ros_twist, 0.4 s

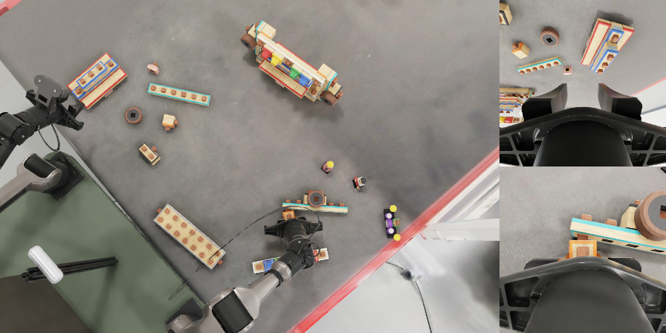R 425 -268 22, 27 39 -88, 82 -57 -1, 31. L 196 355 211, 58 15 -80, -25 97 0, 45. Camera 304 -226 1498, 10 10 -99, 74 -68 0

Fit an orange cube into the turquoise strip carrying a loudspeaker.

right_twist: {linear: {x: 0.000, y: 0.005, z: 0.001}, angular: {x: 0.02, y: 0.02, z: -0.18}}
right_gripper: {position: 0.018}
left_twist: {linear: {x: 0.000, y: 0.000, z: 0.000}, angular: {x: 0.00, y: 0.00, z: 0.00}}
left_gripper: {position: 0.045}
